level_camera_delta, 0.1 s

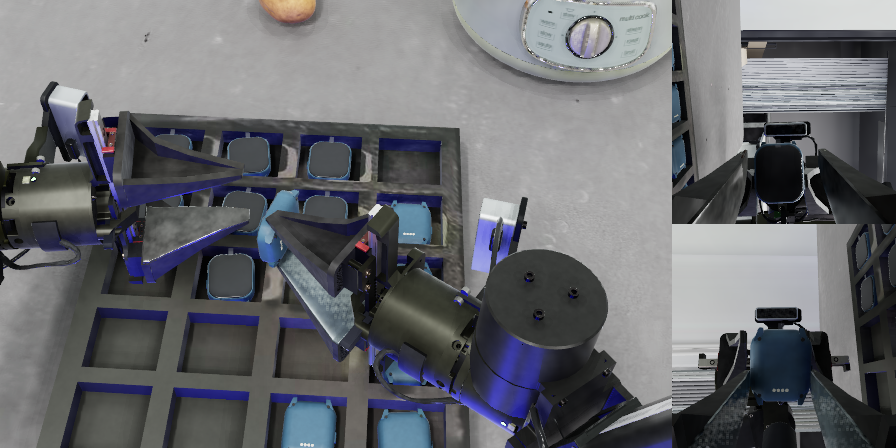R -34 467 330, -80 4 60, 3 100 -3, 38. L -74 464 368, 100 -1 7, -1 -100 0, 48. Camera 625, 0 80 60, 100 0 0

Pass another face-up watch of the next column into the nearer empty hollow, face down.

R505503496496496478489 L462501514499484499501
